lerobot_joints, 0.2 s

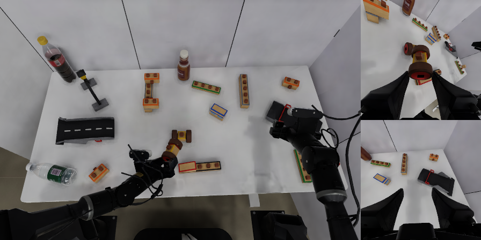R joints -8 58 -43 -2 32 1, 298 -344 180, 72 -9 -69, -13 -99 0, 67. L joints -61 71 -26 -72 -17 20, 207 51 98, 59 -57 -57, -25 -80 55, 51. Camera 2 13 852, 43 -1 -90, -2 -100 0
{"right_j1.pos": -7.8, "right_j2.pos": 58.0, "right_j3.pos": -43.3, "right_j4.pos": -1.9, "right_j5.pos": 32.5, "right_j6.pos": 0.8, "right_grip.pos": 67, "left_j1.pos": -61.0, "left_j2.pos": 70.7, "left_j3.pos": -25.6, "left_j4.pos": -71.6, "left_j5.pos": -17.2, "left_j6.pos": 19.6, "left_grip.pos": 51}

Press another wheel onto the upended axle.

{"right_j1.pos": -7.8, "right_j2.pos": 58.0, "right_j3.pos": -43.3, "right_j4.pos": -1.9, "right_j5.pos": 32.5, "right_j6.pos": 0.8, "right_grip.pos": 68, "left_j1.pos": -66.5, "left_j2.pos": 71.8, "left_j3.pos": -22.6, "left_j4.pos": -74.5, "left_j5.pos": -27.0, "left_j6.pos": 29.9, "left_grip.pos": 40}
